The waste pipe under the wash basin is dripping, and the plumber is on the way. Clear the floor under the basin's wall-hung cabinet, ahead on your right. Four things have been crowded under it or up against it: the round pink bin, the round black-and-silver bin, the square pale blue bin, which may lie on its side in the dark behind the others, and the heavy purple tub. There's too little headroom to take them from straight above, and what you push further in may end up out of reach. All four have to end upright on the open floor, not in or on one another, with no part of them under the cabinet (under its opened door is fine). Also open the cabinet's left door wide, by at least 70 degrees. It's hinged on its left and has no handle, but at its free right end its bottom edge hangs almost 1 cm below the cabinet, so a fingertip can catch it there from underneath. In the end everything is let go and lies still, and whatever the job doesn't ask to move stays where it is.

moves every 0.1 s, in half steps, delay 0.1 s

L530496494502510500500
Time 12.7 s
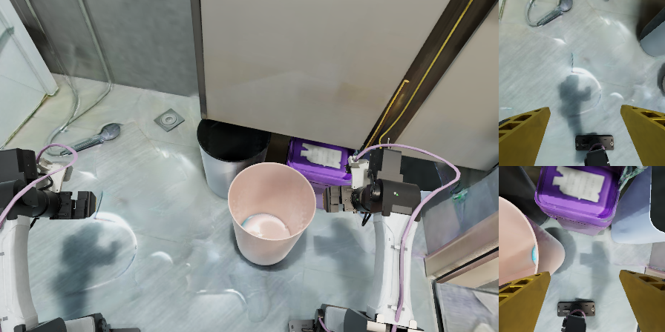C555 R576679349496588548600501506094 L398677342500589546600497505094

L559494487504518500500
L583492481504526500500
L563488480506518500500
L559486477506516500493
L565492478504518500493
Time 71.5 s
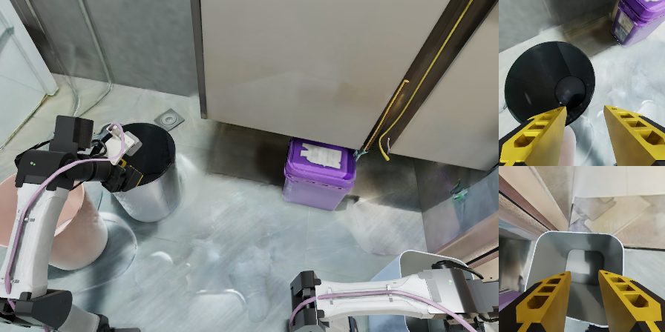C555 R625681285561578512498517402035 L434666362539577551579500439049

R515486591530492496500
R511484593532494494492
R509484595532494494492
R505488594534494496500
R499498594534494500494
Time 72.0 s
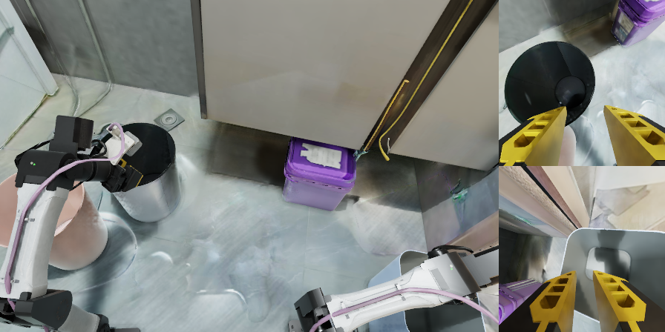C555 R627681301558576527504531405022 L434666362539577551579500439049

R493504594532496504494
R489504596534494504500
R494498566526498501500
R488500561526500503495
R482500571526498503495
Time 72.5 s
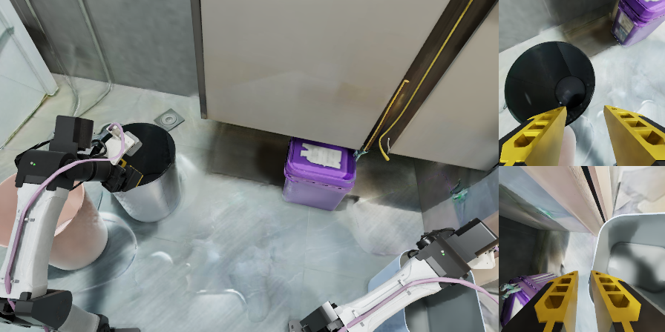C555 R625683319554573543507547412015 L434666362539577551579500439049

R471508586528494508500
R471510588528494508500
R473510585529498510500
R473508585530498508500
R485500559524502505500
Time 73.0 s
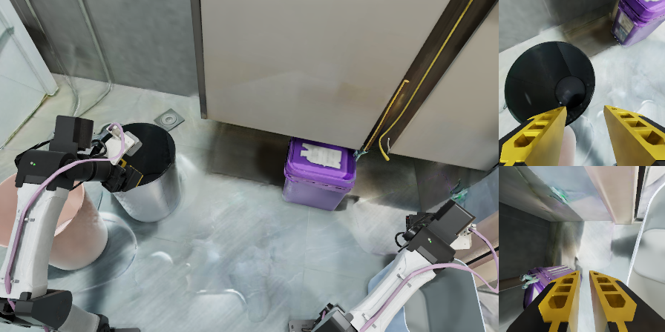C555 R619686334546571554508557418012 L434666362539577551579500439049

R487502559524502505495
R486508565524502505495
R478518577526498507500
R477528583528498510500
R481528579529502510500
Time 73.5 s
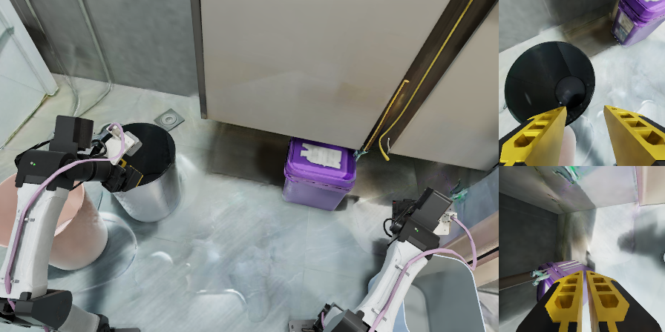C555 R614691350539567563504567426004 L434666362539577551579500439049

R483528579531502510500
R488532577534504508496
R492536576534504508500
R492538572533504510500
R494538570533506510500
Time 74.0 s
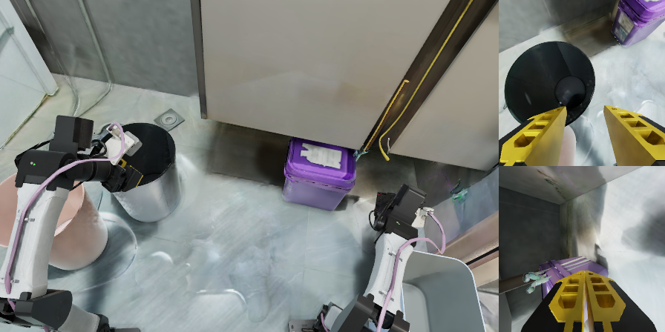C555 R609704363533563570496575434000 L434666362539577551579500439049

R494536568534504508500
R494532562532504508500
R497512548528502504500
R498502542526502501500
R496498536524500501500
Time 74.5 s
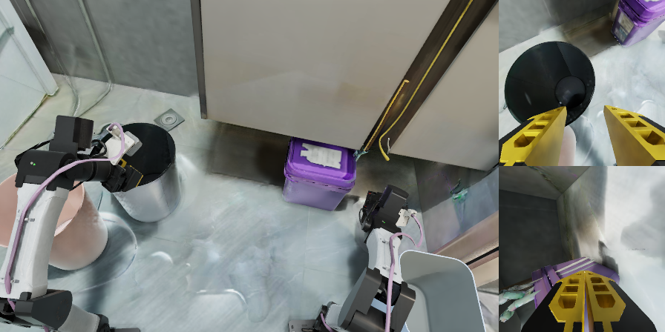C555 R608716373531559574487580441000 L434666362539577551579500439049

R494504532522500501500
R493510526518500501500
R493504522516498501500
R495500520514498501500
R495498516514498499500
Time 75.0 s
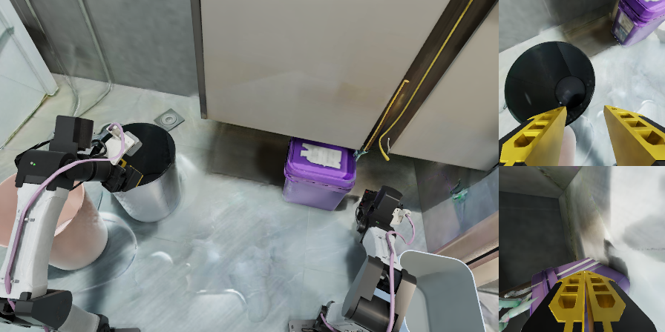C555 R608720379531554579484584449000 L434666362539577551579500439049

R493500514512498501500
R489504513510498501500
R491502512510496501500
R492498508508496498500
R494494504506496498500
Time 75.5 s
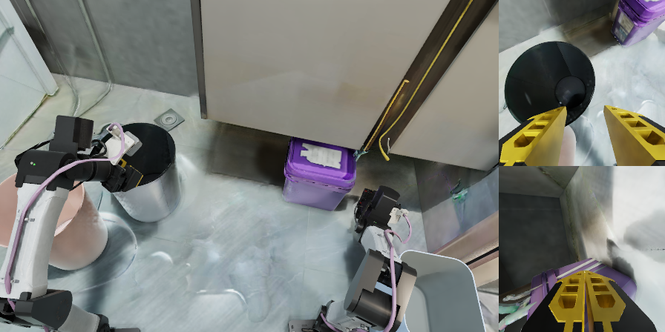C555 R608722381531552580482586452000 L434666362539577551579500439049

R494492504506496498500
R492492502506496498500
R492492502506496498500
R492492502506496496500
R492494502504496496500
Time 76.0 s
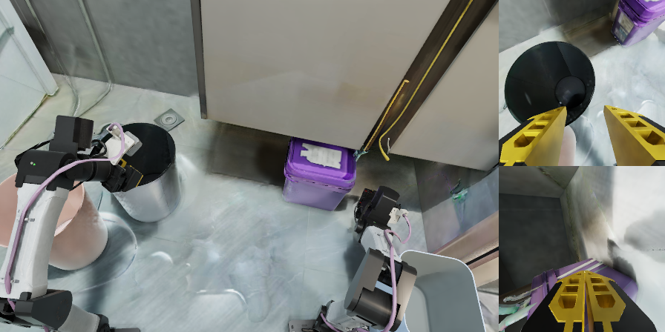C555 R608722381531551580481586453000 L434666362539577551579500439049

R492494500504496498500
R492496500504496498500
R492496500
R492496500504496498500
R492496500504496498500
R492496500504496498500
R492496500504496498500
R494496500504496498500
R494494500
R494492502
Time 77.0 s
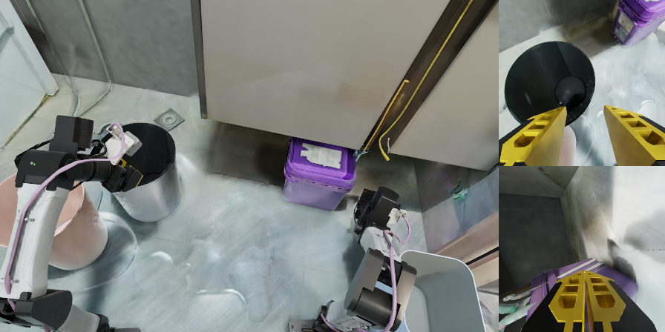C555 R608722381531550581482586453000 L434666362539577551579500439049

R496490502
R496492500
R496502530510486497500
R497510558520476495500
R498514568522474495500
R497504580529468492500
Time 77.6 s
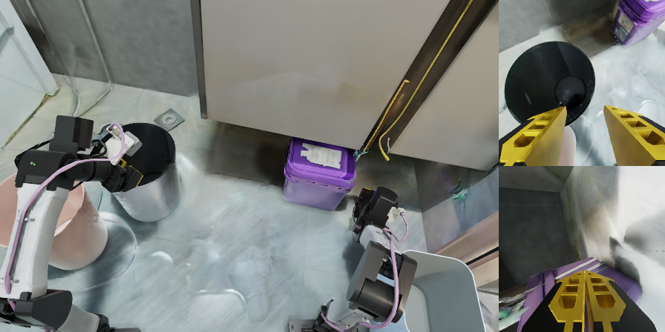C555 R608724384528549583483587454000 L434666362539577551579500439049

R503480592539466488500
R509466591541468486500
R507466593541466486500
R505468594541464486500
R503468586539466486500
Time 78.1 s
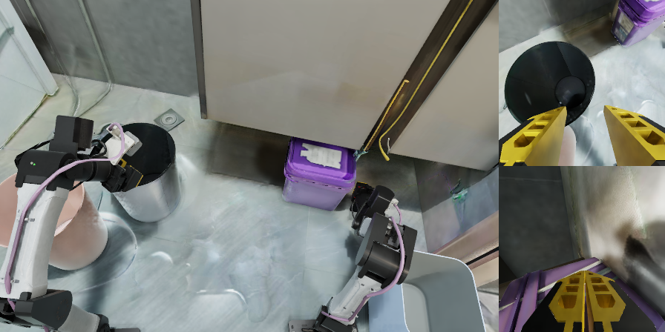C555 R607734399511538592489592464000 L434666362539577551579500439049

R499474584535464488500
R495474586533460488500
R496472578529462488500
R490476576523458489500
R484478575516452493500
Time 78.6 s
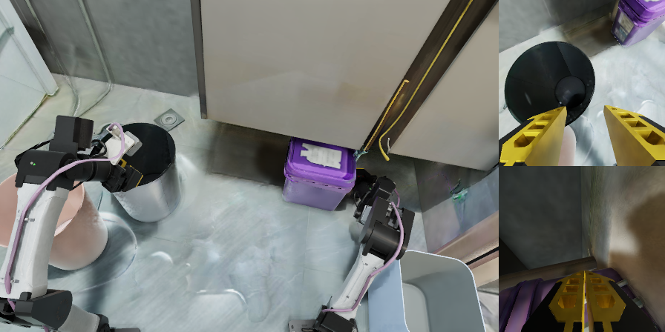C555 R608735416493522597496597478000 L434666362539577551579500439049

R487480559512460493500
R479492553506456496500
R471506548500450498500
R463510556498444498500
R451514547496440498500
